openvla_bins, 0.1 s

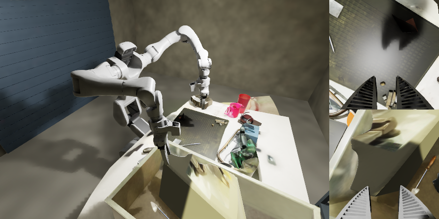R 15 247 859, 20 87 46, -15 49 -86, 60. L 291 -24 1288, 10 82 56, -1 -56 83, 41. Base. Camera 900, 0 -83 -56

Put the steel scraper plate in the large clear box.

136 117 144 128 111 120 130 128 128 128 128 128 128 89 128 128 128
